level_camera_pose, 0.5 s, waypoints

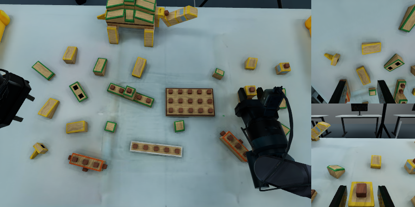R 302 567 208, -3 26 97, 100 1 3, 47. L -331 471 130, 0 100 0, 36 0 93, 47. Camera 623, 1 96 29, 100 -1 0
R575642302497526597600501503047 L417618283500600500536500593047

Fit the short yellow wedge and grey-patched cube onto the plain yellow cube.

R577629301499537593600501501048 L417618283501600499536500593048
